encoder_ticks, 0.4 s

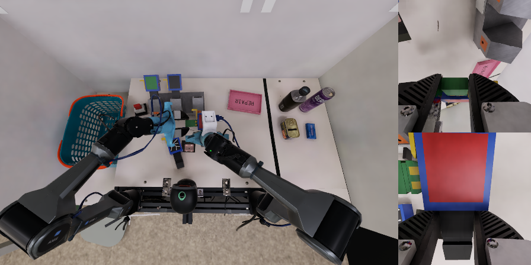R joints 49 90 -61 -18 45 58, 277 -44 106, 42 14 -90, 8 -99 -12, 36. L joints -28 86 -59 -35 37 -89, 313 36 138, 33 -56 -76, 93 4 38, 30. Camera 111 -27 698, 28 1 -96, 1 -100 -1
2602,3070,1351,1840,2560,2709,36,1726,3030,1379,1645,2471,1041,30

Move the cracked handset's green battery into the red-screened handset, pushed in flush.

2607,3076,1346,1844,2546,2702,0,1726,3030,1379,1645,2471,1041,0
